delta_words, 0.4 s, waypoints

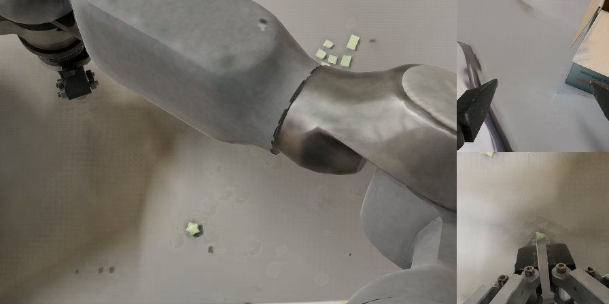R -237 824 260, -14 99 -5, 35 0 -94, 10. L -774 602 163, 41 59 70, 87 -1 -50, 88. Camera 857, -8 97 22, 100 8 0

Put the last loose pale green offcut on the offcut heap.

R right 158 up 10 away 34 tipaway 3 ccw 17 tipright 4 close 4
